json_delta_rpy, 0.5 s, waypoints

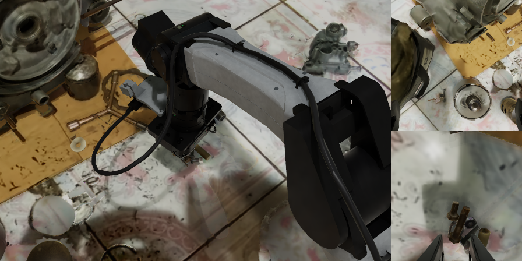R 367 -49 38, -1 0 -100, 77 -63 -1, 24. L 275 316 299, 44 -4 -90, -2 -100 3, 98. Camera -9 -5 714, 51 -8 -85, -4 -100 7

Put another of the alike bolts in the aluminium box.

{"right": {"position": {"x": -2.2, "y": -1.4, "z": -21.2}, "rotation": {"roll": 0.1, "pitch": 0.3, "yaw": 1.0}, "grip": 0.23}, "left": {"position": {"x": 0.0, "y": -0.1, "z": 0.2}}}
